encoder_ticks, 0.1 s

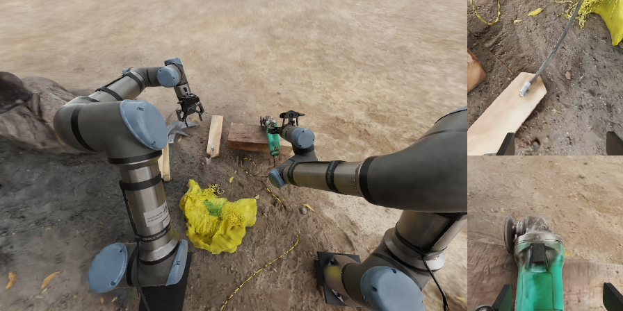R joints -53 -121 -119 12 68 22, 666 -181 226, 73 7 -68, 11 -99 1, 88. L joints -82 -133 -63 -97 83 147, 668 308 234, -37 -18 -91, -64 76 11, 88. Camera 86 24 900, 50 5 -87, 7 -100 -2
1450,669,696,2187,2816,2295,88,1110,533,1327,947,2987,3725,88

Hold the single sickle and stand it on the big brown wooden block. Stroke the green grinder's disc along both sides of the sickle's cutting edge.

1469,643,698,2221,2806,2308,88,1042,386,1458,907,3038,3900,88
